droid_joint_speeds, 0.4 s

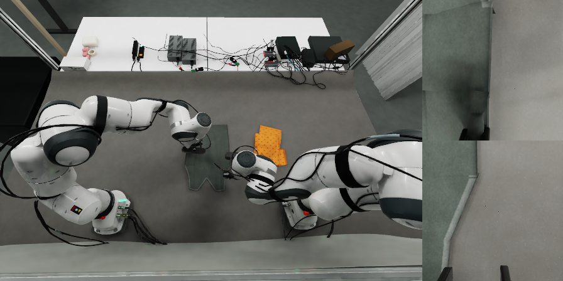R joints 30 -4 41 -158 5 154 69, 122 -154 93, 0 0 -100, 0 -100 0, 40. L joints -28 26 -30 -118 28 124 104, 320 107 87, 3 29 -96, 0 96 29, 12. Camera -63 -5 1060, 39 -2 -92, -2 -100 2

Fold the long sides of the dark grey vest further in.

[0.00, 0.00, 0.00, 0.00, 0.00, 0.00, 0.00, 0.55, -0.54, 0.72, 0.16, 1.14, 0.14, -0.87, -0.10, 1.00]
